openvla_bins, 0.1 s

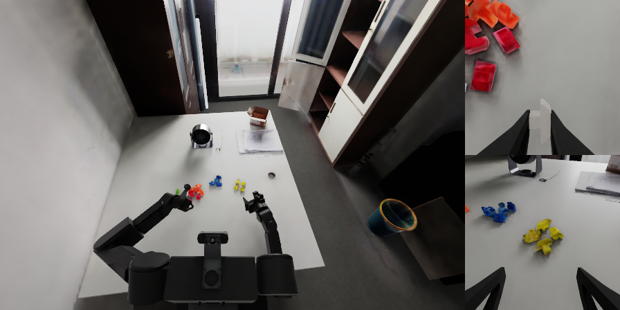R 102 246 1180, -40 -43 81, 90 -32 28, 72. L -239 293 1135, 44 40 81, 83 17 -53, 20. Camera 1158, 1 -63 -77

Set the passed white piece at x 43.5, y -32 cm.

127 123 127 130 127 125 180 134 123 130 128 130 125 37
